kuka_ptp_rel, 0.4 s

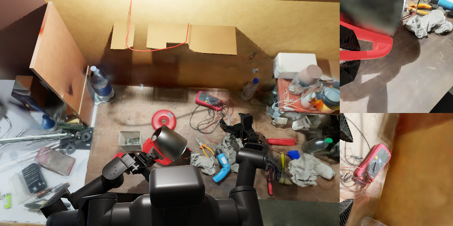R joints 7 -7 -19 -116 10 46 41, 486 -333 182, 79 22 -57, 26 -96 -1, 95. L joints -1 52 -47 -125 -50 8 -53, 273 76 99, 20 -43 -88, -66 61 -45, 17. Camera 39 19 1462, 34 -2 -94, -4 -100 1

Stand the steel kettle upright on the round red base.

L: PTP_REL {A1 -6.09, A2 -10.91, A3 -5.14, A4 -0.12, A5 -21.03, A6 7.25, A7 -19.52}
L: GRIP(0.0)
